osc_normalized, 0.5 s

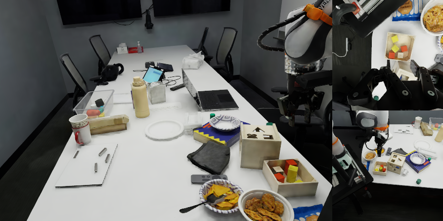R 268 -200 251, -12 0 -99, 62 78 -7, 51. Camera 86 540 625, 68 -61 -42, -70 -71 -8

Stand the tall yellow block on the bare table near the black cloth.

[-0.018, -0.004, -0.366, -0.030, -0.088, -0.374, -0.16]
